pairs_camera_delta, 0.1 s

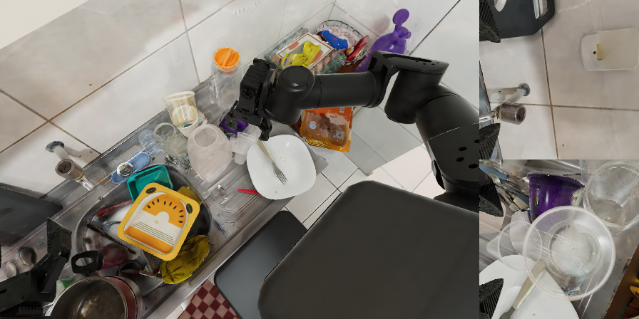R 24 -75 781, -4 43 90, 92 37 -13, 78. L -417 121 470, -41 -74 53, 91 -40 13, 95. Camera 925, 0 -32 -95

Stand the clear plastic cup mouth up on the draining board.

R: position x=-2 y=+1 z=-1 rotation rx=+0.1 ry=-0.4 rz=-0.2 grip=-1
